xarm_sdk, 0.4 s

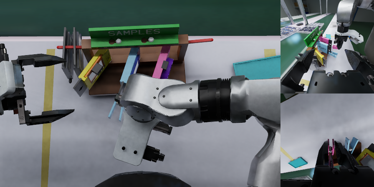R 201 5 77, -9 1 -100, 31 95 -2, 15. L 249 137 180, 18 -95 -27, -98 -20 1, 82. Camera 87 5 847, 22 1 -98, 0 -100 -1
right.set_servo_cartesian([201.3, 4.9, 77.1, -179.0, -5.2, 161.6])
right.set_gripper_position(158)
left.set_servo_cartesian([249.0, 136.9, 180.3, 177.4, -74.4, -76.2])
left.set_gripper_position(846)

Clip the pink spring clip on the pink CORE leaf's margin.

right.set_servo_cartesian([200.7, 8.5, 80.2, -179.7, -5.3, 162.0])
right.set_gripper_position(0)
left.set_servo_cartesian([249.0, 136.9, 180.3, 177.2, -74.4, -76.1])
left.set_gripper_position(850)
